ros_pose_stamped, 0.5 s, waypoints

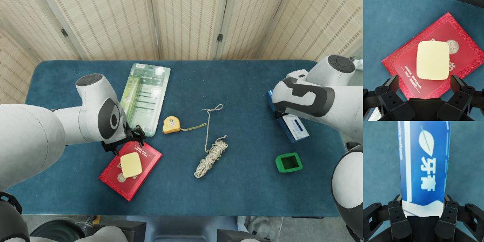R 531 -380 79, 0 1 -100, 40 -92 -1, 54. L 339 214 84, -31 -16 -94, -41 91 -2, 85. Camera 149 -3 870, 38 4 -93, 8 -100 -1
right_pose: {position: {x: 0.5313, y: -0.3795, z: 0.0785}, orientation: {x: -0.979, y: -0.204, z: -0.003, w: 0.003}}
right_gripper: {position: 0.0544}
left_pose: {position: {x: 0.3391, y: 0.2144, z: 0.0844}, orientation: {x: 0.204, y: -0.963, z: 0.045, w: 0.169}}
left_gripper: {position: 0.0850}

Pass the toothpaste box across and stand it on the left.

right_pose: {position: {x: 0.5258, y: -0.3795, z: 0.0853}, orientation: {x: -0.978, y: -0.210, z: 0.000, w: -0.001}}
right_gripper: {position: 0.0143}
left_pose: {position: {x: 0.3340, y: 0.2197, z: 0.0911}, orientation: {x: 0.210, y: -0.961, z: 0.037, w: 0.177}}
